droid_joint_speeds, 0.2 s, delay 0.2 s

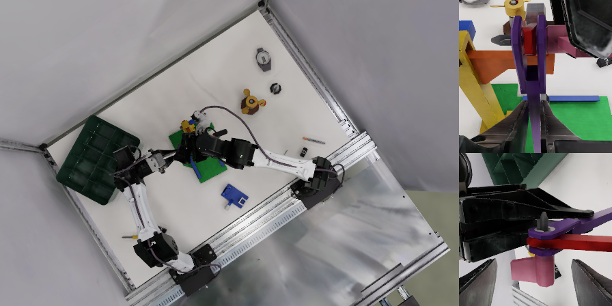R joints 41 104 101 -32 -3 66, 363 69 286, 58 58 -57, -10 -64 -76, 63. L joints -8 117 98 -55 83 74, 387 82 220, -11 -99 -10, -99 12 0, 9. Camera 205 -15 1425, 6 -4 -100, -56 -83 0

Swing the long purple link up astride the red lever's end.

[0.00, -0.01, 0.00, 0.00, 0.00, 0.00, 0.25, 0.00, 0.00, 0.00, 0.00, 0.00, 0.00, 1.00]
